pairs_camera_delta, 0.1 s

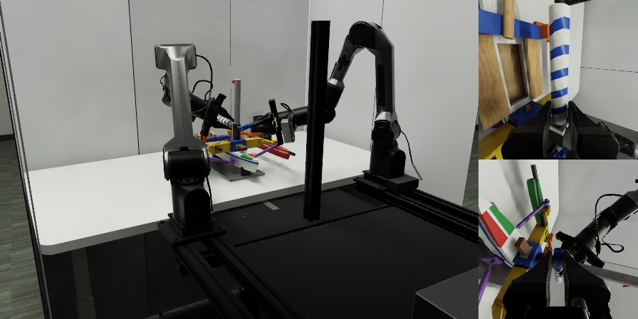R 46 -100 1300, -97 20 12, -23 -89 -40, 10. L -30 -117 1381, 76 35 54, 44 -90 -3, 19. Camera 453, -1 -96 -29

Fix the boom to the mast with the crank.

R: position x=+0 y=+1 z=+2 rotation rx=-0.2 ry=+0.3 rz=-0.5 grip=-10 | L: position x=+0 y=+0 z=+0 rotation rx=+0.0 ry=+0.1 rz=+0.0 grip=-19
